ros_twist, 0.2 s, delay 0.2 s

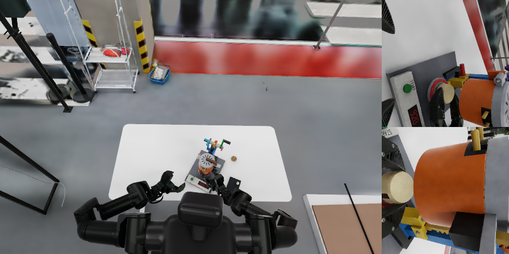R 463 -70 60, 83 45 -33, 48 -88 1, 51. L 395 90 82, 61 -55 -57, -67 -74 0, 96. Camera -109 45 1399, 56 -1 -83, 2 -100 2

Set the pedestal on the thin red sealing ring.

right_twist: {linear: {x: -0.003, y: 0.006, z: 0.009}, angular: {x: -0.01, y: 0.01, z: 0.00}}
right_gripper: {position: 0.010}
left_twist: {linear: {x: 0.001, y: -0.001, z: 0.002}, angular: {x: 0.00, y: 0.00, z: 0.00}}
left_gripper: {position: 0.096}
